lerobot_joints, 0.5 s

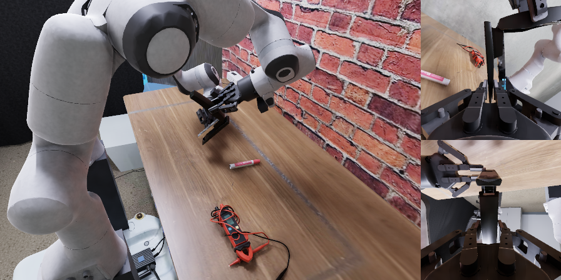R joints -12 25 23 -99 28 80 -15, 454 -34 261, -69 46 -56, -46 -87 -16, 29. L joints -1 39 1 -109 -61 83 72, 461 21 123, -47 -86 -17, -76 30 58, 11. Camera 120 -705 688, 34 72 -61, 90 -43 0
{"right_j1.pos": -11.9, "right_j2.pos": 25.0, "right_j3.pos": 23.1, "right_j4.pos": -98.5, "right_j5.pos": 28.5, "right_j6.pos": 79.8, "right_j7.pos": -14.9, "right_grip.pos": 35, "left_j1.pos": -1.2, "left_j2.pos": 39.2, "left_j3.pos": 1.4, "left_j4.pos": -108.5, "left_j5.pos": -61.2, "left_j6.pos": 83.3, "left_j7.pos": 71.6, "left_grip.pos": 13}

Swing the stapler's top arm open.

{"right_j1.pos": -12.8, "right_j2.pos": 40.9, "right_j3.pos": 23.7, "right_j4.pos": -81.8, "right_j5.pos": 32.9, "right_j6.pos": 62.3, "right_j7.pos": -10.9, "right_grip.pos": 0, "left_j1.pos": -0.6, "left_j2.pos": 39.7, "left_j3.pos": 1.4, "left_j4.pos": -107.1, "left_j5.pos": -61.2, "left_j6.pos": 82.9, "left_j7.pos": 71.3, "left_grip.pos": 0}
